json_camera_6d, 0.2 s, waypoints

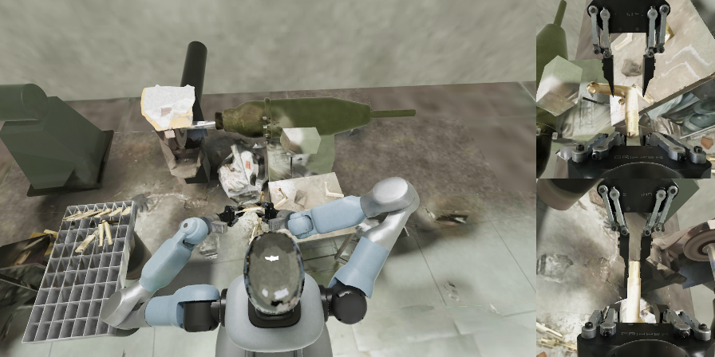R -51 136 1291, -58 -13 80, -5 -98 -19, 41. L -109 142 1292, 56 -17 81, 2 98 20, 17. Camera 1352, -1 -55 -83
{"right": {"position": [-0.051, 0.136, 1.291], "rotation": [-0.810, 0.149, -0.567, -0.047, -0.981, -0.190], "gripper": 0.041}, "left": {"position": [-0.109, 0.142, 1.292], "rotation": [0.830, 0.094, -0.549, 0.018, 0.980, 0.196], "gripper": 0.017}}

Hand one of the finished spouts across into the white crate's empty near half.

{"right": {"position": [-0.020, 0.129, 1.296], "rotation": [-0.816, 0.188, -0.547, -0.150, -0.982, -0.114], "gripper": 0.042}, "left": {"position": [-0.136, 0.146, 1.291], "rotation": [0.834, 0.072, -0.547, 0.050, 0.977, 0.206], "gripper": 0.000}}
